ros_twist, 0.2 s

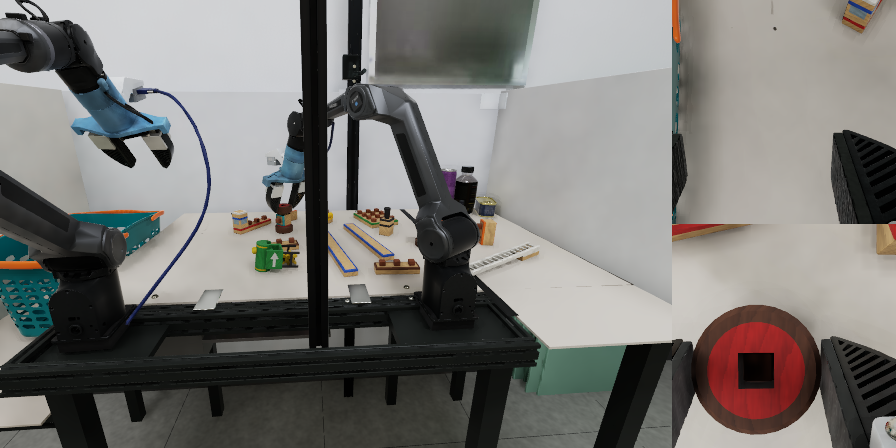R 432 16 79, 30 27 -92, 66 -75 0, 51. L 218 272 235, 66 -7 -75, -9 -100 1, 59. Camera -494 -54 318, 95 -8 -31, -9 -100 0

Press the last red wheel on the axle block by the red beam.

right_twist: {linear: {x: -0.010, y: -0.005, z: -0.027}, angular: {x: 0.01, y: 0.09, z: -0.01}}
right_gripper: {position: 0.011}
left_twist: {linear: {x: 0.000, y: 0.000, z: 0.000}, angular: {x: 0.00, y: 0.00, z: 0.00}}
left_gripper: {position: 0.060}
